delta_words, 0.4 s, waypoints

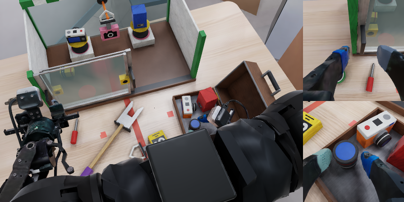R 130 751 327, -75 49 45, 51 0 86, 45. L -269 623 328, -25 50 83, 96 1 28, 37. Camera 787, 0 88 48, 100 0 0

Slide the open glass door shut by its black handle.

R right 9 up 33 near 8 cw 1 tipleft 1 open 1 L right 0 tipaway 0 open 1
